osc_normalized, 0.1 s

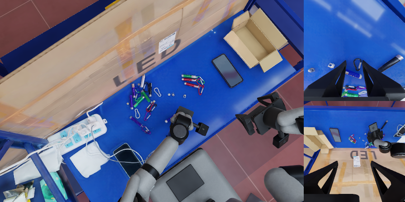R 269 -246 326, 54 1 -84, -2 100 0, 89. L 377 -94 14, 1 -1 -100, -50 86 -2, 42. Camera 316 97 1102, 19 -13 -97, -58 -82 0

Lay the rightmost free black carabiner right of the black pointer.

[0.000, 0.000, 0.000, 0.000, 0.000, 0.000, -0.97, -0.002, 0.005, -0.003, 0.000, 0.000, 0.000, 0.20]
